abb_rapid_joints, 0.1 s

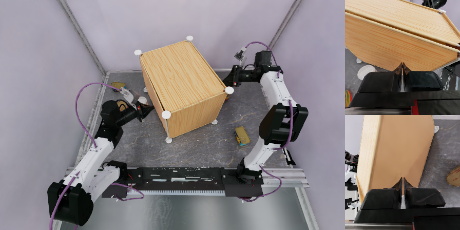R joints -8 107 97 -47 -61 -7, 422 -212 234, 37 83 -41, 51 -55 -66, 0. L joints -11 53 31 12 39 -3, 284 143 231, 64 -76 -12, -74 -65 15, 0. Camera -108 16 857, 49 3 -87, 1 -100 -3
T_ROB_R: MoveAbsJ [-7.7,106.7,96.7,-46.8,-61.5,-7.5], vmax, fine, tool0;
T_ROB_R: g_MoveTo 0.0;
T_ROB_L: MoveAbsJ [-10.5,52.7,31.5,12.3,39.0,-2.8], vmax, fine, tool0;
T_ROB_L: g_MoveTo 0.0;

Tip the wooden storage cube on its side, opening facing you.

T_ROB_R: MoveAbsJ [-5.6,110.2,101.3,-53.0,-69.0,-15.2], vmax, fine, tool0;
T_ROB_L: MoveAbsJ [-16.3,53.8,30.7,19.1,37.4,2.6], vmax, fine, tool0;
